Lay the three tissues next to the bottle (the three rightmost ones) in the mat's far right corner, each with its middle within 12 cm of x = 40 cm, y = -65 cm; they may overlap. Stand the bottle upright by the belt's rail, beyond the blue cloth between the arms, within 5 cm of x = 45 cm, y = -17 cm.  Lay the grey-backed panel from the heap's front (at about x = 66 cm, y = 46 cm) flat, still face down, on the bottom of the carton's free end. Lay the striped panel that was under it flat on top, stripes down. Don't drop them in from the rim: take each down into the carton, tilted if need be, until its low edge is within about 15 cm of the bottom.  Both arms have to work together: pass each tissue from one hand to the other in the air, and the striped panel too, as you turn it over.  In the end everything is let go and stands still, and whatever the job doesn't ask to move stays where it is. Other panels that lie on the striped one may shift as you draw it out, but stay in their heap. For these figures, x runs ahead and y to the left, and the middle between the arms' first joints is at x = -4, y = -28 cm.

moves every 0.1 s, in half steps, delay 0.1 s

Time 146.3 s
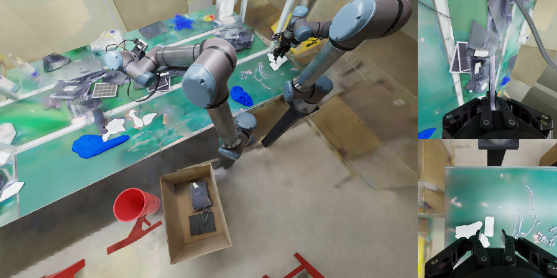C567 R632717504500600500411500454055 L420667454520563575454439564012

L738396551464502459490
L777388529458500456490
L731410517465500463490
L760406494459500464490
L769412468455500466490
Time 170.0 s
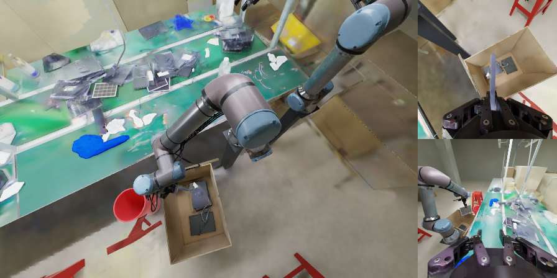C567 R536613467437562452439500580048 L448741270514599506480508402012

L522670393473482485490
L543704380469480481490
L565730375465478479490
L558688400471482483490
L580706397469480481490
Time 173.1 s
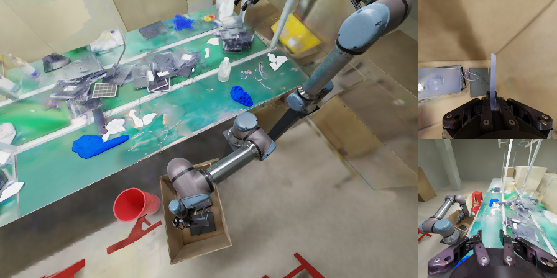C567 R536613467437562452439500580048 L469839218526589464505461408012

L551718416465502525490
L575718429463500525490
L592698448463500523490
L595666468467498519490
L581622485475498515490
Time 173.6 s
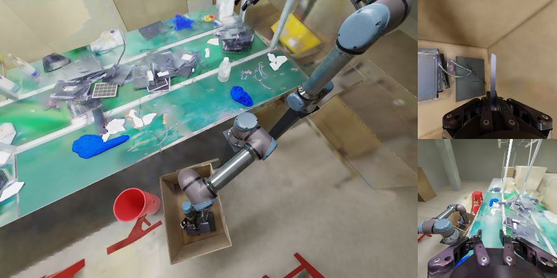C567 R536613467437562452439500580048 L477873206513584447511445417012

L558578494482500509490
L536544499490500504490
L520522499
L510510500
L506504500
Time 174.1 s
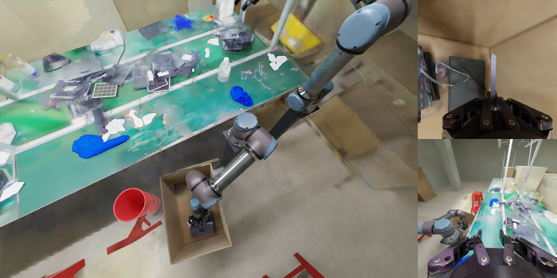C567 R536613467437562452439500580048 L484882205511580441513440421012

hold
hold
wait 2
L498510500
L498520500
L498518500500500500519
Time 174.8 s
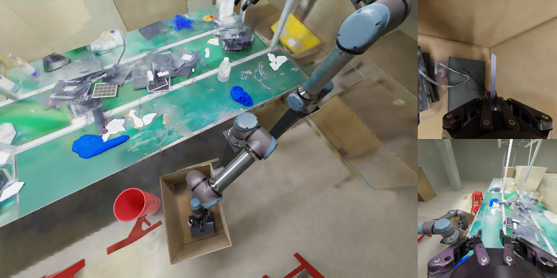C567 R536613467437562452439500580048 L484883205510580441513440421012

L500516500500500500519
L500510502500500500519
L500506502500500500519
L498494508500500500514
L497482516
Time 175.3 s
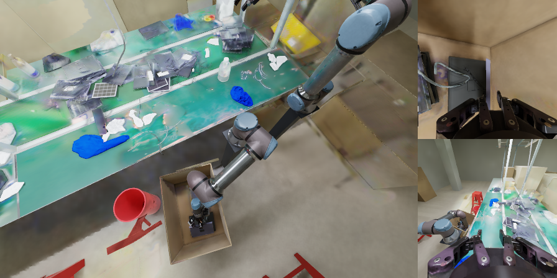C567 R536613467437562452439500580048 L484885205510580440513440421031

L495476520
L493464514500500502540
L492458510500500502540
L494452504500500502540
L496450502500500500540
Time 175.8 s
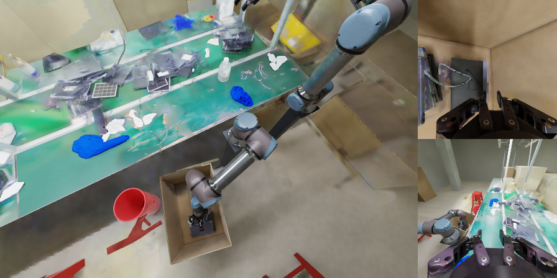C567 R536613467437562452439500580048 L484882207510580441513440421036

L496448500500500500540
L496448500500500500531
L496452500500500500517
L496464500500500500517
L496476500500500500510
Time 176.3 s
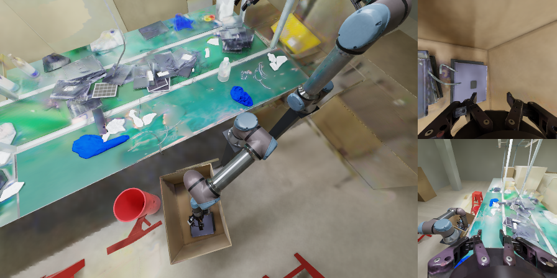C567 R536613467437562452439500580048 L484874207511580441513440421086

L496484498
L496490498
L496494498
hold
hold
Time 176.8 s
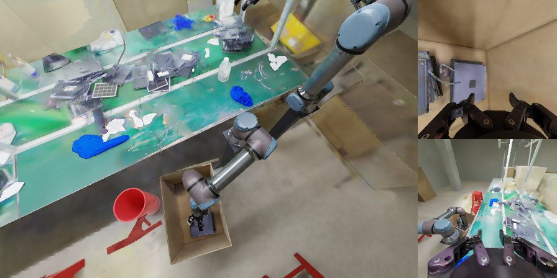C567 R536613467437562452439500580048 L484872207511580441513440421088

hold
hold
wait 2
L502504502
L504504502
L504504502
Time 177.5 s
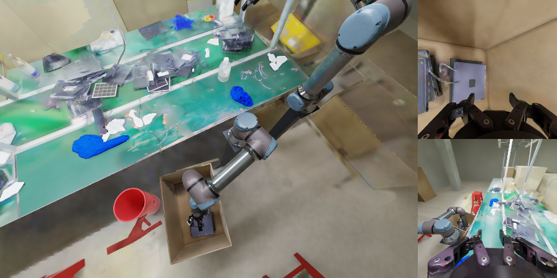C567 R536613467437562452439500580048 L483872207510580441513440421088

hold
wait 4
L494492500502500502500
L482474499506500504500
L466444497514498505500
L448406498520498509500
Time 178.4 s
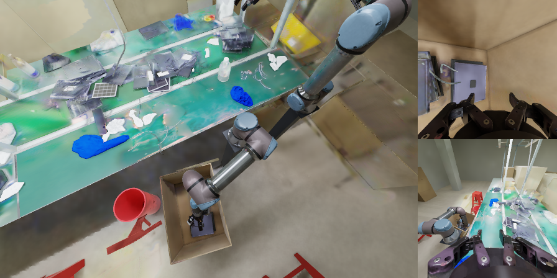C567 R536613467437562452439500580048 L483871207510581442514441420088

L438368506530496511500
L435330519537496515500
L439296538545494516500
L452268562549492518500
L471248587553490520500
